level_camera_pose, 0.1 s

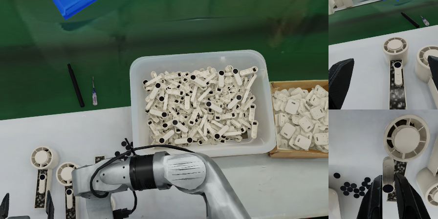R -135 777 17, 1 100 -6, -98 0 -18, 12. L -305 755 -1, -12 27 96, 98 19 6, 80. Camera 867, 0 97 26, 100 0 0
R466694254501600494402500482012 L424689250488527596598519506080

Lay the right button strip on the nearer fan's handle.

R464696257501600496401500486000 L424689250488527596598519506081
